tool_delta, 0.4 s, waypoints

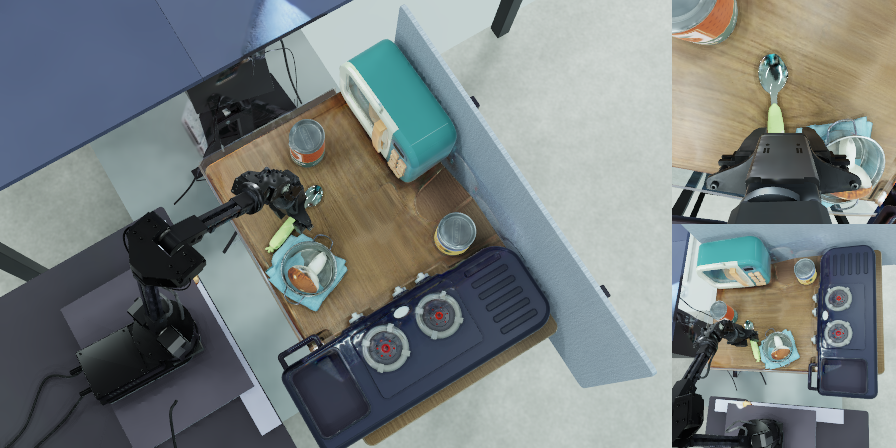R -80 1424 371, 11 99 -10, 77 -15 -62, 37. Camera 1475, 0 97 24, 100 0 0

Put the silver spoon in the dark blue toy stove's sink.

R506496500502501498501
